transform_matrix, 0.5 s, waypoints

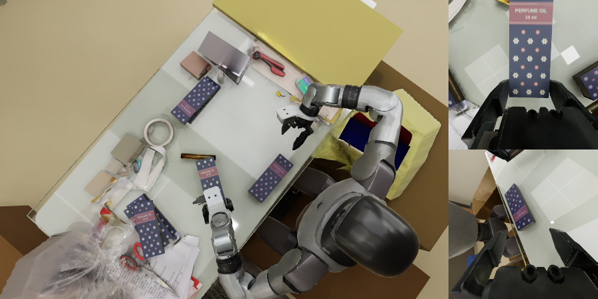R 199 -146 91, -13 72 -68, 73 -40 -56, 70. L 252 151 53, 33 -25 -91, -58 -81 1, 61. Camera 239 115 1131, 9 -10 -99, -78 -63 -1
right matrix: 0.673 0.728 -0.132 0.199 0.569 -0.395 0.721 -0.146 0.473 -0.560 -0.680 0.091; gripper: 0.070
left matrix: 0.743 -0.581 0.334 0.252 -0.524 -0.814 -0.251 0.151 0.417 0.012 -0.909 0.053; gripper: 0.061

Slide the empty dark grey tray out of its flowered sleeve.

right matrix: 0.870 0.482 -0.098 0.220 0.327 -0.417 0.848 -0.141 0.368 -0.770 -0.521 0.096; gripper: 0.073
left matrix: 0.479 -0.851 0.217 0.258 -0.772 -0.526 -0.357 0.105 0.418 0.003 -0.909 0.052; gripper: 0.058
